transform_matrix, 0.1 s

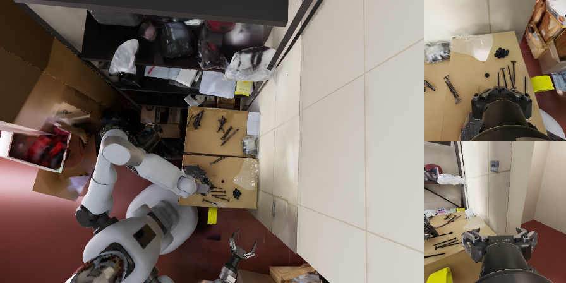R 420 -342 179, 92 27 -29, 28 -96 0, 102. L 437 -57 83, 28 -37 -89, -78 -62 1, 3. Camera 497 26 1415, 8 9 -99, 75 -66 0
right matrix: 0.277 0.277 0.920 0.420 0.077 -0.961 0.266 -0.342 0.958 -0.003 -0.287 0.179; gripper: 0.102
left matrix: 0.553 -0.783 0.284 0.437 -0.693 -0.622 -0.366 -0.057 0.463 0.006 -0.886 0.083; gripper: 0.003

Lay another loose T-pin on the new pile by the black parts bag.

left matrix: 0.582 -0.757 0.297 0.442 -0.669 -0.653 -0.355 -0.053 0.463 0.008 -0.887 0.089; gripper: 0.000
